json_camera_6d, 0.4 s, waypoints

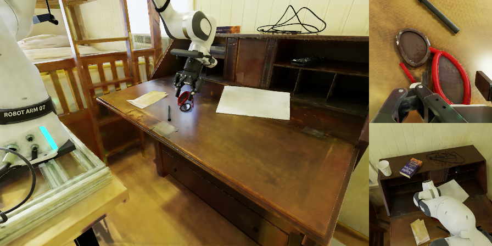R -6 -111 781, -33 94 4, -79 -29 54, 67. Camera 299, -3 -87 -49
{"arm": {"position": [-0.006, -0.111, 0.781], "rotation": [-0.525, -0.145, -0.839, -0.786, -0.294, 0.543], "gripper": 0.067}}

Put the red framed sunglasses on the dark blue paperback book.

{"arm": {"position": [-0.006, -0.109, 0.781], "rotation": [-0.532, -0.144, -0.834, -0.784, -0.287, 0.550], "gripper": 0.009}}
